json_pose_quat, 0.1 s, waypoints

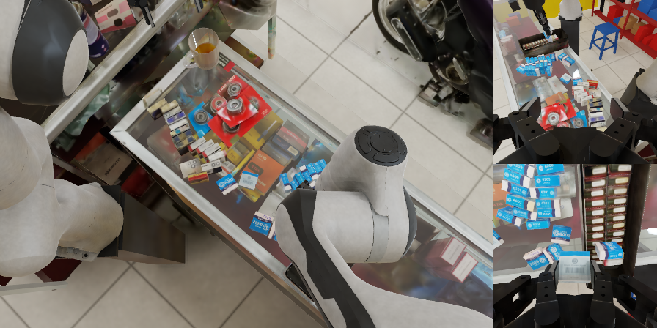R 303 -34 155, -20 -3 -98, -12 -99 6, 36. L 417 411 313, -40 -67 -63, -86 51 0, 85. Camera 131 8 968, 21 17 -96, 63 -78 0
{"right": {"position": [0.303, -0.034, 0.155], "rotation": [0.022, 0.993, -0.065, -0.099], "gripper": 0.036}, "left": {"position": [0.417, 0.411, 0.313], "rotation": [0.375, 0.446, -0.784, 0.212], "gripper": 0.085}}

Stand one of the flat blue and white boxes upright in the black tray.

{"right": {"position": [0.319, -0.085, 0.175], "rotation": [0.001, 0.974, -0.045, -0.220], "gripper": 0.000}, "left": {"rotation": [0.371, 0.447, -0.786, 0.211]}}
